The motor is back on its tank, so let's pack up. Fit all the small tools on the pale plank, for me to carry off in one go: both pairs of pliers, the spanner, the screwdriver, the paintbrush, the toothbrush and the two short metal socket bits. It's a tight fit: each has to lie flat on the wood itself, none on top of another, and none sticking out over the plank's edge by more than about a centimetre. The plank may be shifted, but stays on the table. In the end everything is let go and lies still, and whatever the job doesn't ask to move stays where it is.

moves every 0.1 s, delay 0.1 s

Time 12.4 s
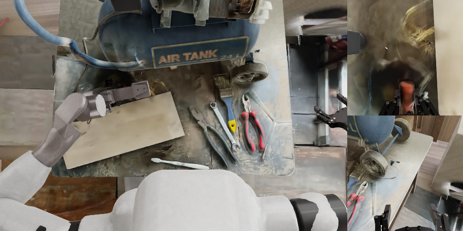C579 R603739304462556573589500546070e583717190 L448774322517591538522534409024e388710232

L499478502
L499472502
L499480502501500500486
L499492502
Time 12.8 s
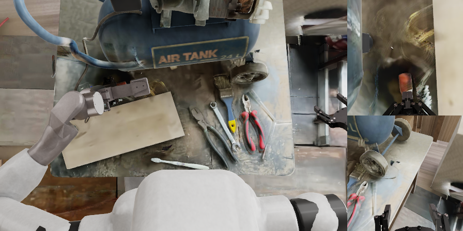C579 R603739304462556573589500546070e583717190 L448766322517591538522534409000e386708233

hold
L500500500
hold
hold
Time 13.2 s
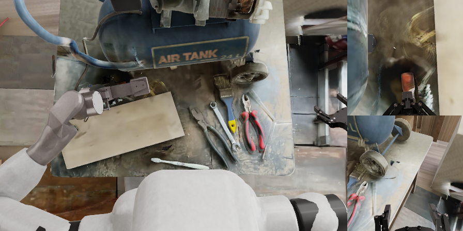C579 R603739304462556573589500546070e583717190 L448765322517591538522534409000e386707234

hold
L495501499498501506540
L490501498495503511540
L489501500495504513538
L489502503496504514518
L490505502496505514506e501481530
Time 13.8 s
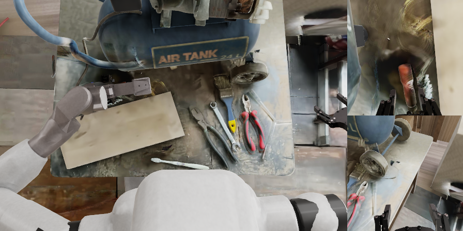C579 R603739304462556573589500546070e583717190 L444766321504595531514530406043e386704241

L491506503497504512500e501479529
L493509504498503508500
L497512505499502504500
L500514502
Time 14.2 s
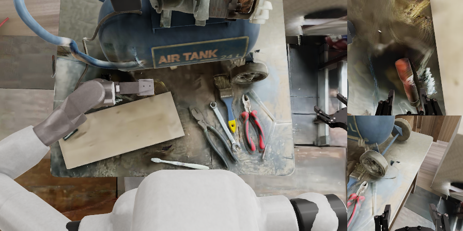C579 R603739304462556573589500546070e583717190 L440769322492596527505527404046e386699250

L500514501
L501512499500500500491e500496504
L501509498500500500491e499493506
L498505500500500501483
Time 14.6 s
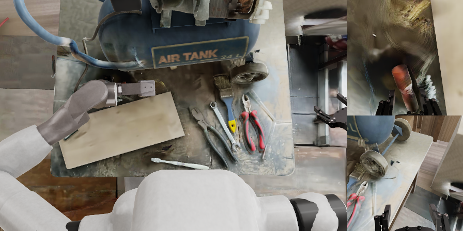C579 R603739304462556573589500546070e583717190 L441774323492596527505527404041e387699251

L498504500500500501488
L500503500500500500466
L501501500500500500472
L501501500500500500477
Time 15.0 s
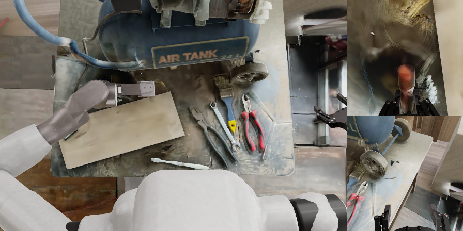C579 R603739304462556573589500546070e583717190 L440775323491596527505527404024e387698251

L501501500500500500477
L501501499500500500477
L501495499
L501490498
L500481497
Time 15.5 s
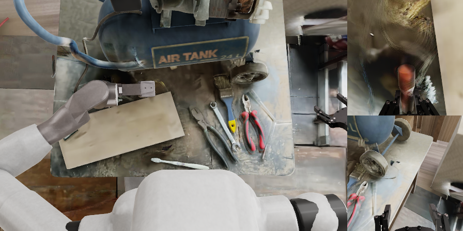C579 R603739304462556573589500546070e583717190 L441774322491596526505527404024e386698252

L499476495e491480504
L499483497e493483504
L498492502
hold
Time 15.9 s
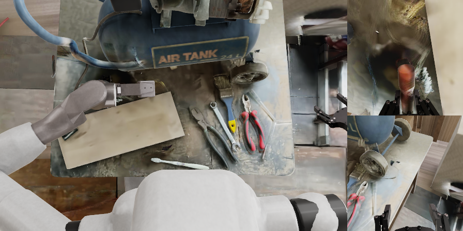C579 R603739304462556573589500546070e583717190 L441768321491596527505527404024e384693252

hold
hold
L497498491
L494497482500498500490
L489499473500496500490
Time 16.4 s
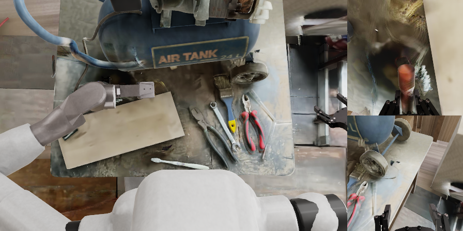C579 R603739304462556573589500546070e583717190 L440767319491596527506528404024e383692251

L486501470500494500490
L481502468500492500490
L479501469500492500490
L487501481500495500490
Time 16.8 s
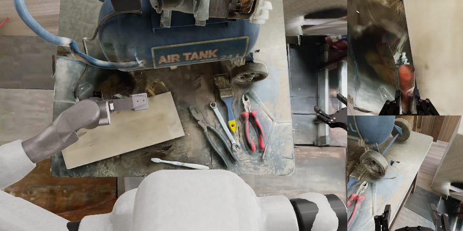C579 R603739304462556573589500546070e583717190 L434767307488596527515528405024e379691242

L488502486500496500490
L485504484500494500490
L487506485500495500490
L495508489499497499490
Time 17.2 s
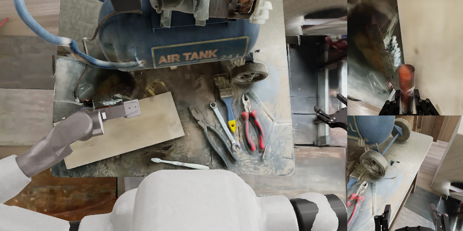C579 R603739304462556573589500546070e583717190 L429768301486595527521529407024e377693233

L497505496
L498504499
L499502500500500500514
L500501500500500500510
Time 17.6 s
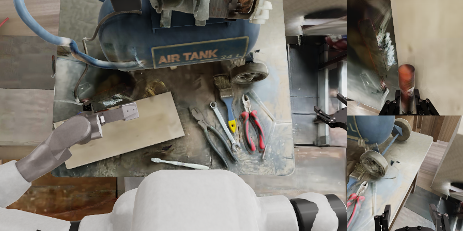C579 R603739304462556573589500546070e583717190 L428770299486596526523528407024e377694230

L500500501500500500508
hold
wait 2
L502496500500501499507
L504492499500501499507
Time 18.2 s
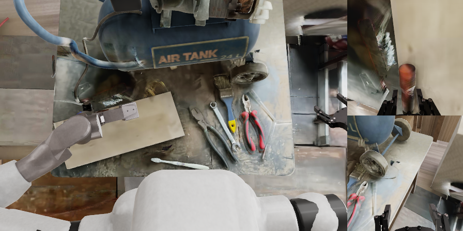C579 R603739304462556573589500546070e583717190 L428770299486596526523528407034e377694230

L509485498501505497514
L513481498502509495511
L522478498500512492518
L530477497497514490513
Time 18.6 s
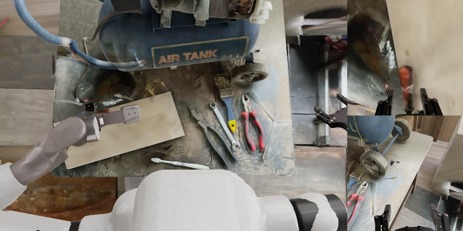C579 R603739304462556573589500546070e583717190 L433764298495596527515527405050e375691229

L519484500499508494508
L503493503
hold
hold
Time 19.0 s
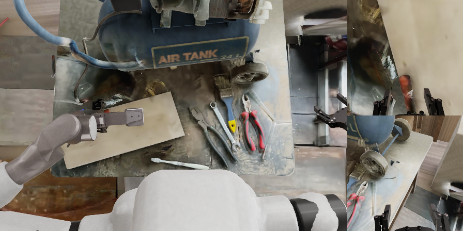C579 R603739304462556573589500546070e583717190 L439759298504597526508525404061e375690229

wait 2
L504502500499501499500e501502503
L517506500497504496500e505507509
L536512500494508492500e510514518
L554515499492513489500e516519529
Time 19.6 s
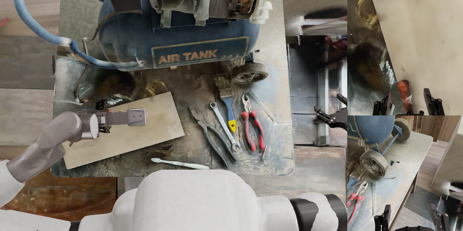C579 R603739304462556573589500546070e583717190 L444761298510597522505522403061e376692231

L569515497491517487500e522520538
L581513493490521485500e529518547
L587509489489525486500e535513554
L586504484490528488500e542506559
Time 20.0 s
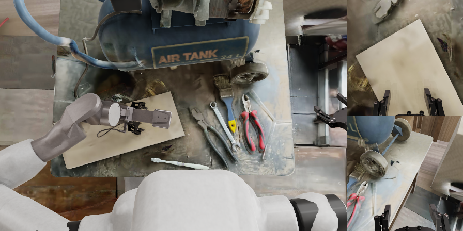C579 R603739304462556573589500546070e583717190 L474767295533594503482509402061e385698247

L582500481491529489500e547496560
L572498479493529492500e551486558
L560498481495528495500e554478555
L548499484497526498500e556470549
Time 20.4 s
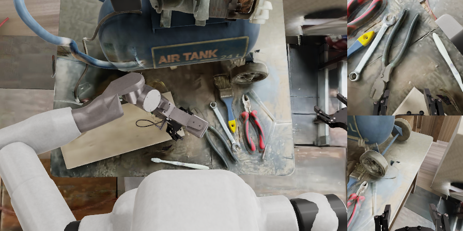C579 R603739304462556573589500546070e583717190 L507766287544586474445503417061e403697270

L536501491499523501500e555466541
L526502497501519503500e552464532
L518503503502515504500e546465523
L511503507503512504500e538470515
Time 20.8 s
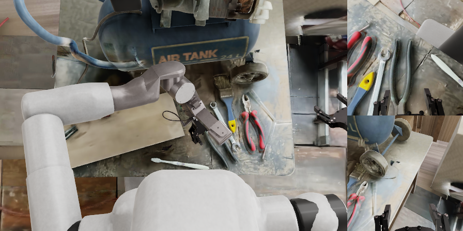C579 R603739304462556573589500546070e583717190 L522765282534584459422501437061e423685286

L506502509503509503500e528477509
L503501507503505502500e517485505
L501501505e507493502
hold
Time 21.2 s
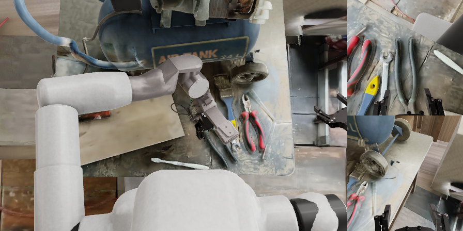C579 R603739304462556573589500546070e583717190 L525766285527587458416500446061e434677290

hold
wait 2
L501506496500499500500
L503511492500498500500
L502516491
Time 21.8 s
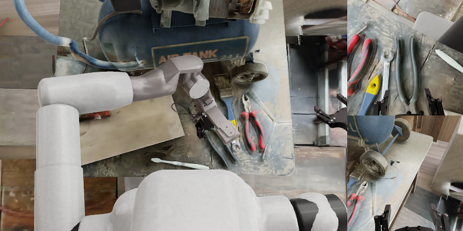C579 R603739304462556573589500546070e583717190 L525767285527587459416500445061e434677290

L502519493
L501517496
L500513498499499500500
L500508499
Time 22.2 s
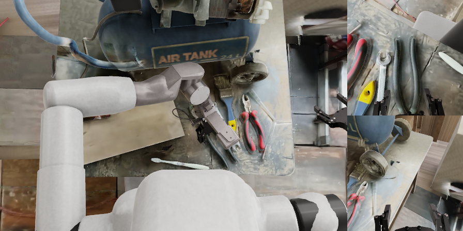C579 R603739304462556573589500546070e583717190 L526773282527587459417500444061e435681290

L500506499
L500504499500500500460e498508498
L500502500500500500460e498507498
L500500499500499500460
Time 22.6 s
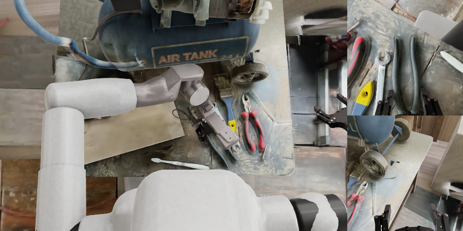C579 R603739304462556573589500546070e583717190 L526775282528587459417500444049e436682289

L500501500500500500460
L500501500500500500460
L499493500
L499484499
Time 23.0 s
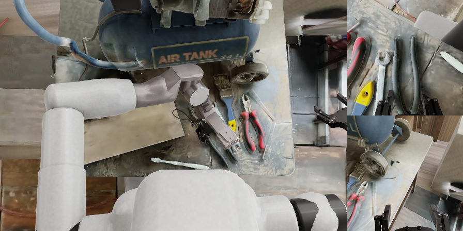C579 R603739304462556573589500546070e583717190 L526775282528587459417500444049e435683289

L496473497500498499490
L493467495500495499490
L486465490500492499490
L482463486501491499490
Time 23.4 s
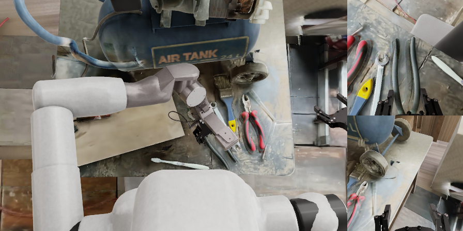C579 R603739304462556573589500546070e583717190 L523766280529587460421499439049e428678289

L478463483501490499490
L478463482500489499490
L487476489500494499490
L497490497
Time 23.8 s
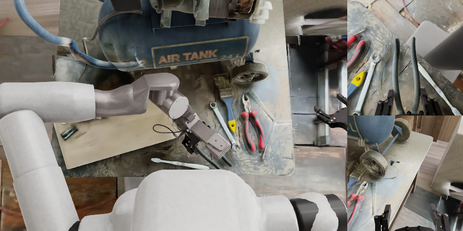C579 R603739304462556573589500546070e583717190 L514753273535587465430499428049e414672286

L501497501
L501498501
L501498501
L501498501
L501498501
hold
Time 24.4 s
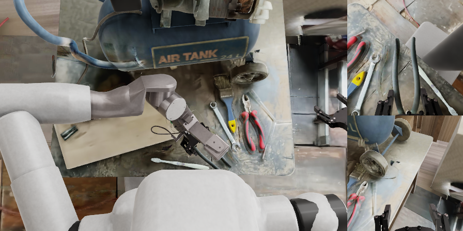C579 R603739304462556573589500546070e583717190 L514752273535587465431499428049e412671285

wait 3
L497501502e497500499
L490503508501497501490e491498496
L478505515501494502490e482496492
L465508521501491503490e473493487
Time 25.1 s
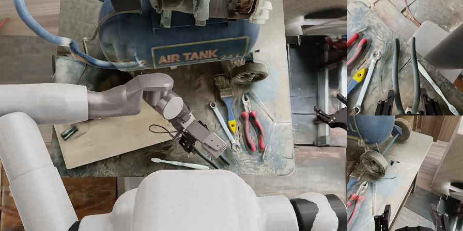C579 R603739304462556573589500546070e583717190 L512752275536587467432500426049e409671284

L455510525501489504490e466492482
L447510527501487505490e461491476
L439509526501485505490e457490469
L434507522501483504490e455489461
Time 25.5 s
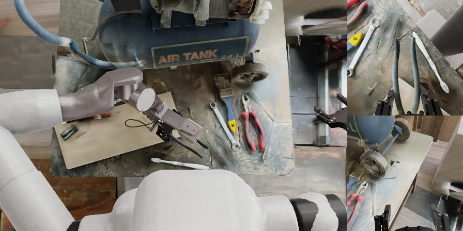C579 R603739304462556573589500546070e583717190 L493755285536590474445498416049e396668275

L431506517501482503490e455489454
L431505512501481503490e458491448
L433504506501480502490e462493443
L438502499500480501490e468495439
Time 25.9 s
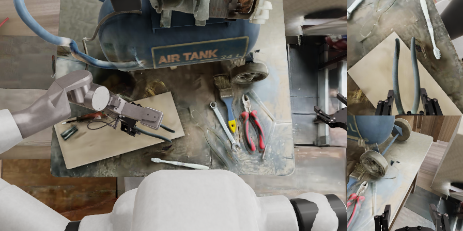C579 R603739304462556573589500546070e583717190 L465757291538592486469498405049e379664255

L443501493499480499490e474498437
L450501489500480498490e480500435
L458501487500481498490e487503436
L467500485500483496490e493505440
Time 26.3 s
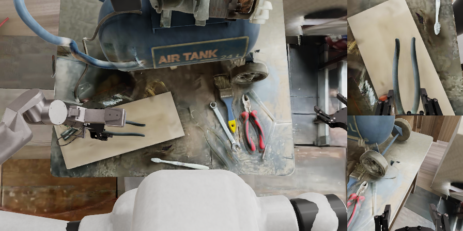C579 R603739304462556573589500546070e583717190 L443758288541591498496499400049e370663230

L474500484500484496490e498506443
L480500484500485496490e502506449
L486500486500487496490e505507456
L492499491501490496490e506508464
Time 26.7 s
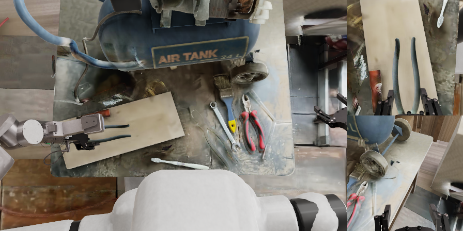C579 R603739304462556573589500546070e583717190 L434757281545589508518499402049e370665209

L495499494501493497490e505506475
L498500495500496498490e503503485
L499500497e502501494
hold
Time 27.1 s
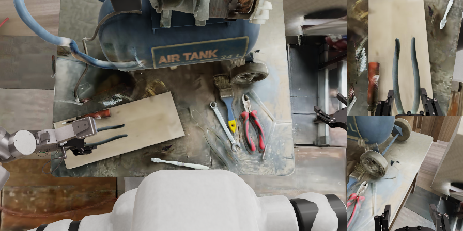C579 R603739304462556573589500546070e583717190 L432757279548587513527500404049e372668200

hold
L501501498
L501501498
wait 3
L500513499
L500525500
L499528498
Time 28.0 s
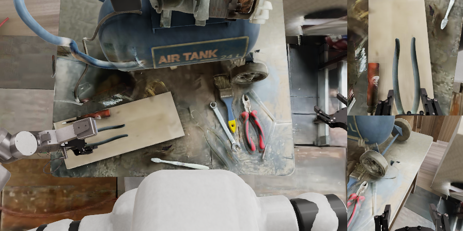C579 R603739304462556573589500546070e583717190 L432760280548587514527501404049e372667201

L500525498
L500518498
L499513498
L499508499
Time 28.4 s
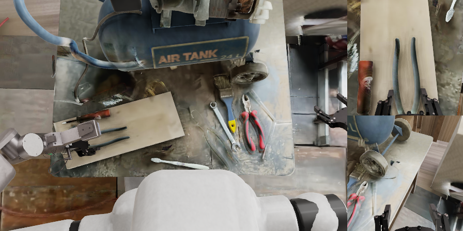C579 R603739304462556573589500546070e583717190 L432769279548587513527500404049e370666208

L500505500
L500503500500500500514
L500501501500500500508
L499501501500500500506
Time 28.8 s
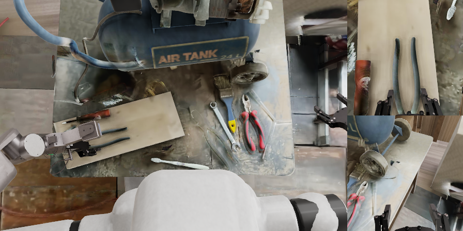C579 R603739304462556573589500546070e583717190 L432770279548587513527500404053e370666210

L499501500
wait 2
L499495500
L499488500
L500476502501499500478
